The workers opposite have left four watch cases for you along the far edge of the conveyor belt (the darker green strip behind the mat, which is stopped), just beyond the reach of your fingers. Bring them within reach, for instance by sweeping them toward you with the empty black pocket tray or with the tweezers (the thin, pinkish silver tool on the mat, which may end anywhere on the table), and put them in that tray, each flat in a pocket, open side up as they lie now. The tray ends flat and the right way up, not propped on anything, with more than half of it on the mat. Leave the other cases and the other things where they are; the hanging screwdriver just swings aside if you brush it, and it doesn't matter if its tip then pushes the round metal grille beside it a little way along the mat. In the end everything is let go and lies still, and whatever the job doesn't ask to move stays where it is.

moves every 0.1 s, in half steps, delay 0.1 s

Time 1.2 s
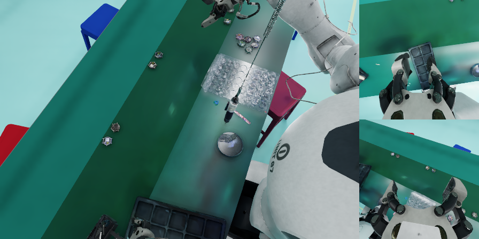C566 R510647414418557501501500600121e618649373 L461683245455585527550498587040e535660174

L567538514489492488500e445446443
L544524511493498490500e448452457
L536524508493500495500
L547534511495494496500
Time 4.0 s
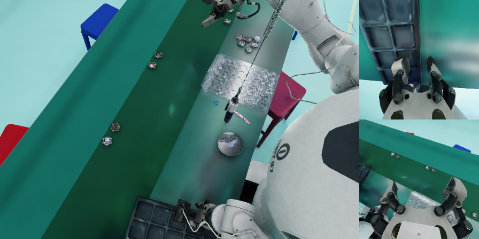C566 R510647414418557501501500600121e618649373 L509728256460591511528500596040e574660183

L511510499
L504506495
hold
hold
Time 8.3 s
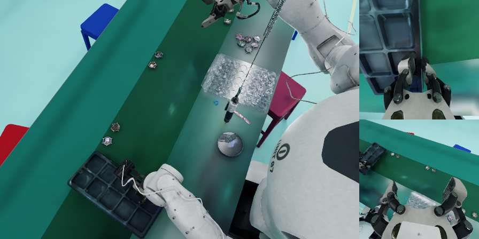C566 R510647414418557501501500600121e618649373 L455728284460590515558512581012e533670216

L454494524499506503490
L456498523499506503490
L446504531496510502490
L436500534496510502490
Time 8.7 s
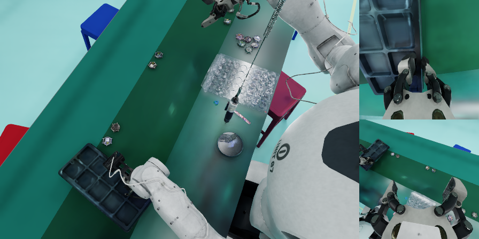C566 R510647414418557501501500600121e618649373 L444728289460590516562515577012e524667222

L456498523498506501490
L466500518499504503490
L469504519499506503490
L470504520
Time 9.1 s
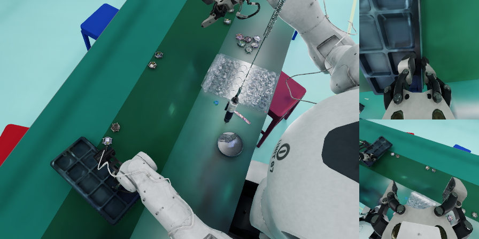C566 R510647414418557501501500600121e618649373 L436729293459590516566516574012e516662228

L475502518498504501490
L481502515
L483502511
L487500509500504500490
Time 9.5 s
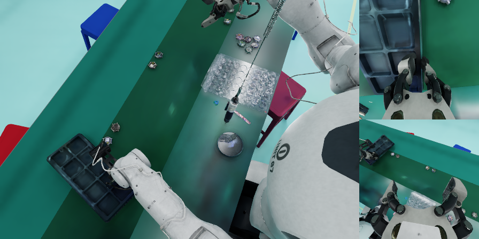C566 R510647414418557501501500600121e618649373 L432730296459590516567517572012e512659231

L487500509
L487500509
L488500511
L491500509
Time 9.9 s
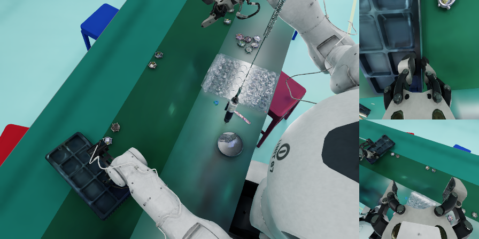C566 R510647414418557501501500600121e618649373 L429730297460590516568518571012e510657233

L496498505
hold
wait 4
L501512502497502499490
L504526503494502497490
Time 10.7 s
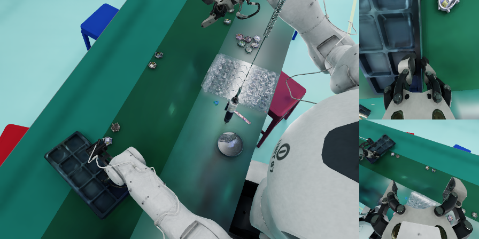C566 R510647414418557501501500600121e618649373 L429731298460590516568518571012e509656235

L503534501494502497490
L499534503
L499522507500512500490
L499508514500520500490
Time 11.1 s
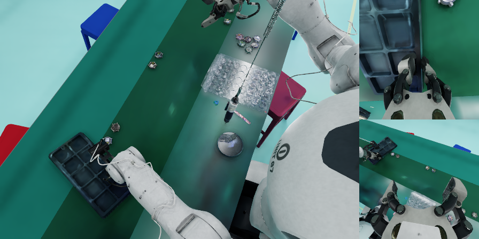C566 R510647414418557501501500600121e618649373 L429737299462591517572518568012e507652238

L495502516498526501490
L494500519498530501490
L495500516498534501490
L496502514498536501490
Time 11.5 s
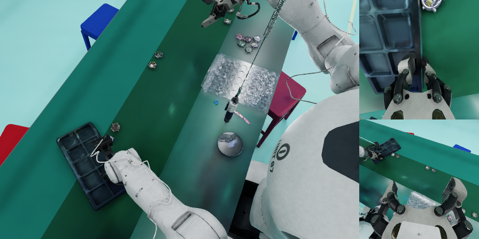C566 R510647414418557501501500600121e618649373 L429737304467591525585517550012e504649239

L501502506498536501490
L505500502496536502490
L511502492496538502490
L516500487498538501490
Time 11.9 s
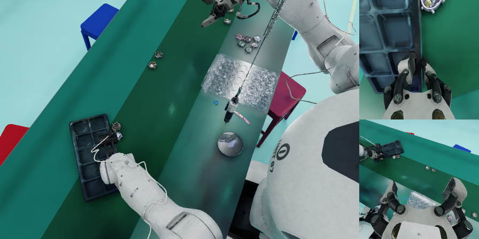C566 R510647414418557501501500600121e618649373 L431737306474591533595518524012e502649237

L522504473498534501490
L530506466498532501490
L535506459500530500490
L537506455500526500490
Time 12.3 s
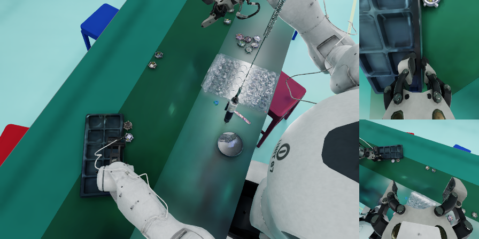C566 R510647414418557501501500600121e618649373 L436736300483591538598518500012e502653226

L539506450500520500490
L543506448500518500490
L542506446498514501490e510512420
L541506449498512501490e506506422
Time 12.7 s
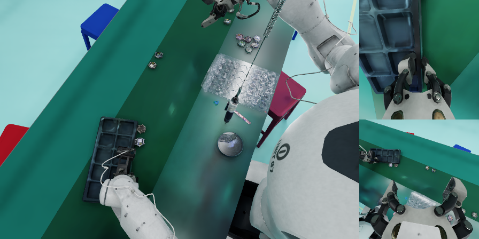C566 R510647414418557501501500600121e618649373 L444736291488591541598518488012e505658213

L538506453496512502490
L535506459499508498490
L522504477
L502484490501500493490e480484483
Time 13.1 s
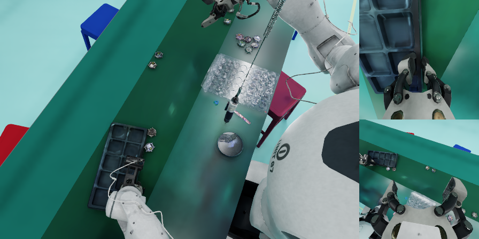C566 R510647414418557501501500600121e618649373 L449737283490591540597518482012e505658203

L490460498501500486490e465474494
L478456496501500488490
L481464499502500490490
L491484496
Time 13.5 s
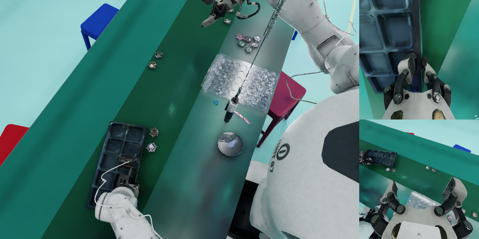C566 R510647414418557501501500600121e618649373 L448730284500591542598508482012e502655201

L495496498e486488496
Le490490494
L497502495
L498502496
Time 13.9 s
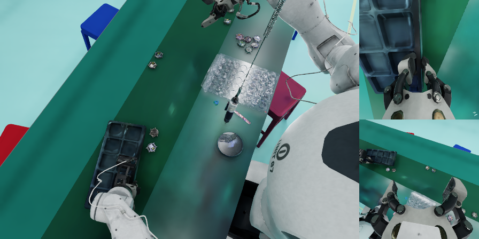C566 R510647414418557501501500600121e618649373 L448729284500591542598508482012e500654201

L498502496
L498502496
hold
hold
hold
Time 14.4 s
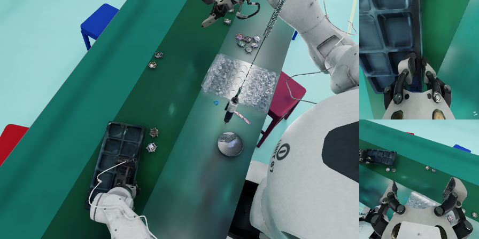C566 R510647414418557501501500600121e618649374 L447729283500591542598508482012e500654201

hold
L514500504
L527500508
Re517482507 L552502518499498498490
Re521478509 L568504521e513506482
R503504501 L569502522501500497490e509504482
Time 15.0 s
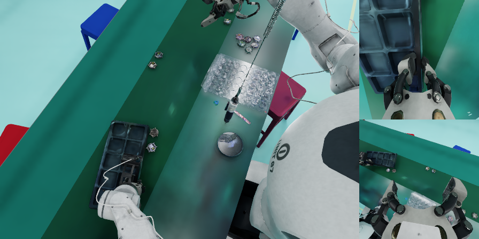C566 R510647414418557501501500600121e620648374 L456729287499591542599508485012e503655199

L567504516
L570502522498498496490
Re515482508 L578504524
Re517480507 L552502518
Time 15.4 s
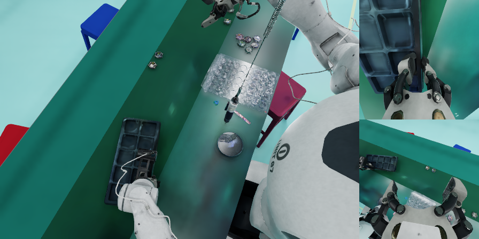C566 R510647414418557501501500600121e621647375 L468729290500591541599507486012e506657197

R503504501 L551502516
L560502520499498498490
L579502526
L554502517
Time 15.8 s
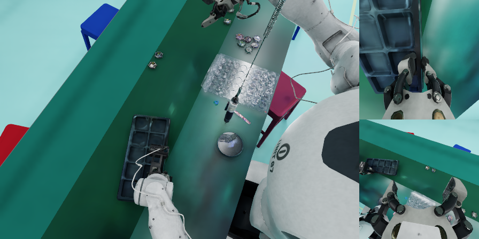C566 R510647414418557501501500600121e622645375 L480729294500591540599506487012e510660197

L551502516501500497490
L560500520
Re509490504 L579500526501500497490
Re509488504 L554500517
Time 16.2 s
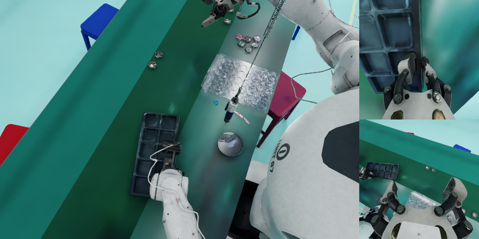C566 R510647414418557501501500600121e623644375 L491729298500591541599505488012e514663198

R503508496501498497460 L551502516499500498490
R501512493501494497460 L559502518499498498490
R502514490501492497460 L579500526
R501510493502496499460 L553500515499500498490
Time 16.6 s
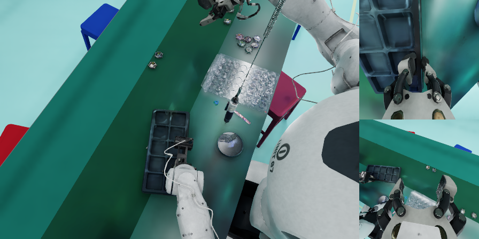C566 R510649413419558499498500600077e623643376 L502730301500591541599504489012e519665200

R502528483503488496464 L551504516499498498490
R505546470504478491479 L560510520
R506542477502484492493 L561508517
R507544474502482492500 L536520508
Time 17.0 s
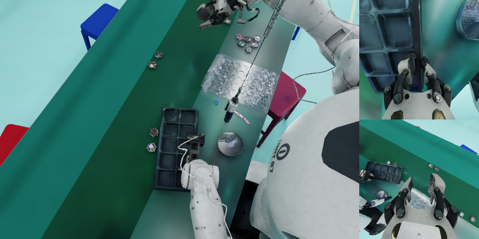C566 R511655409422561492488497599041e624643375 L512731305501592540599504490012e523667202

R508558464506476490500 L516534505499500498490
R507550471504480491500 L513532502
R507548471504480491500 L509522500
R507558467505474488500 L504518500
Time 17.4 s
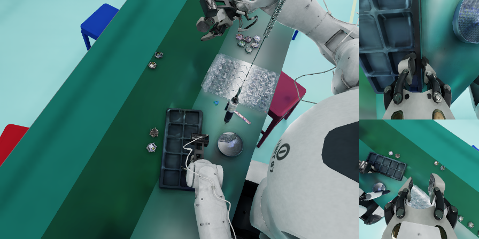C566 R513665403427567483472494596041e625643375 L513736305501592540599503490012e524668203

R507548471502480492500 L504514500
R506546472504480491500 L504506500499500498524
R506556465506474490500e501474515 L505502502502500499524
R506546472504480491500e505470518 L505500502502500499519
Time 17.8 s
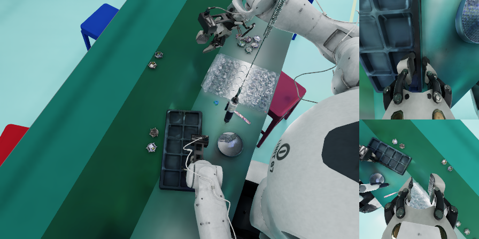C566 R514676396436572473455493589041e624642376 L514738305501591540599503490031e525668204

R513548473503480489500 L504502498
R513558464505474488500
R507546471504480491500
R505542470503480494500e493466522 L502490499
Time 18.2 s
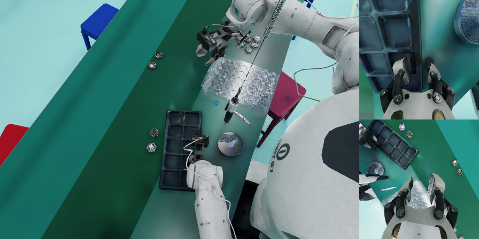C566 R516686390446578467442494581041e622638379 L514738305501591540599503490035e525668203

R506552465504474491500e489434540 L500480500
R514550475505480488500 L499480503
R515548476505480488500 L490466503
R509554466506474490500e468454529 L484446504
